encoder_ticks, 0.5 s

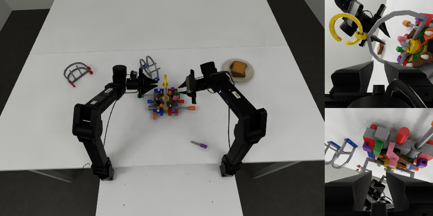R joints 13 101 83 -41 -42 -70, 376 -84 115, 20 76 -61, -96 2 -30, 26. L joints -11 107 72 7 70 -78, 393 43 150, 8 -98 -16, -25 13 -96, 22. Camera -170 9 908, 49 0 -87, -3 -100 -2
2199,3192,2991,1580,1567,1256,26,1920,3270,2866,2130,2846,1163,22

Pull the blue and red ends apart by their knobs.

2177,3264,3019,1398,1624,1241,31,1932,3284,2940,1888,2772,1086,22
